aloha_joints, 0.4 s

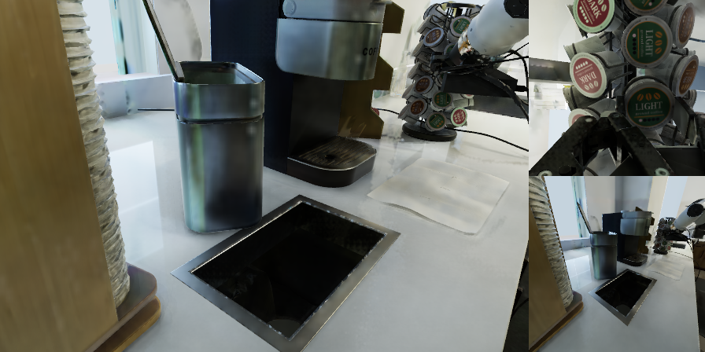R joints -69 9 18 -120 -117 156 129, 432 -561 182, 25 -85 -46, 96 27 2, 49. Camera 427 454 297, 41 -81 -42, -89 -46 4
[-1.196, 0.164, 0.321, -2.089, -2.038, 2.722, 2.244, 0.56]

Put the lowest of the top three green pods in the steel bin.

[-1.109, 0.177, 0.354, -2.095, -1.777, 2.476, 2.127, 0.45]
